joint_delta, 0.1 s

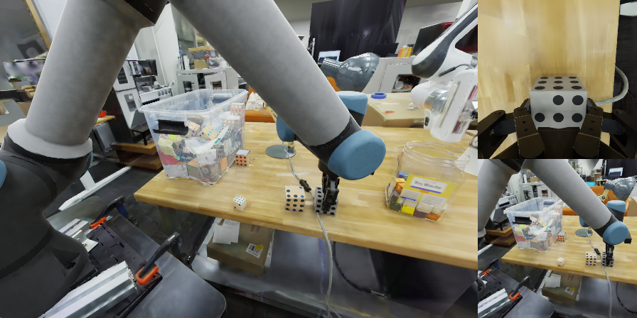R joints -226 -48 95 -137 -90 29, 545 -378 37, 0 0 -100, -97 -26 0, 53. Camera 69 -416 420, 71 52 -48, 56 -82 -6

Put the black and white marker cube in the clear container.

R500497498504500500460
